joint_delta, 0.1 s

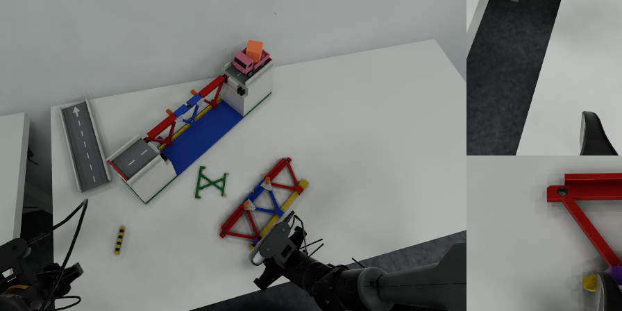R joints 69 100 -25 52 -31 -22, 197 -33 31, 58 39 -72, 56 -83 0, 13. L joints 20 62 -33 -6 40 8, 224 362 127, 39 11 -91, 27 -96 0, 33. Camera 98 54 740, 41 -11 -90, -26 -97 0

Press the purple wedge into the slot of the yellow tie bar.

R500500501497500502487 L500500500500500500501
